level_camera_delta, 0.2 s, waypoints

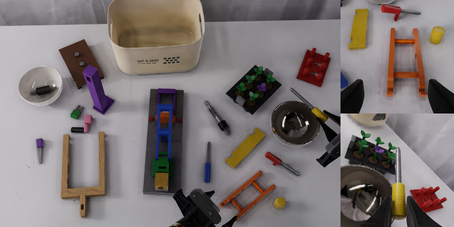R 359 844 414, -44 35 83, 66 -50 56, 15. L 113 915 224, 65 53 54, 64 0 -77, 68. Camera 968, 0 89 45, 100 0 0

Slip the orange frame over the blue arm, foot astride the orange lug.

R500500500500500500485 L510496493502502497499
